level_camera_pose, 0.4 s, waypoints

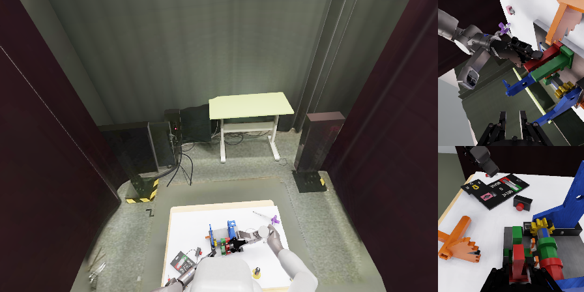R 16 1321 414, -86 49 -17, -18 2 98, 25. L -73 1217 354, 71 20 68, -45 86 22, 21. Camera 1386, -2 71 71, 100 3 0
R504830353414549483482502598025 L482804339571520568455586522021

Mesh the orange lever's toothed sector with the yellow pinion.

R512825355414548483482502598025 L484804333569553550437577505021
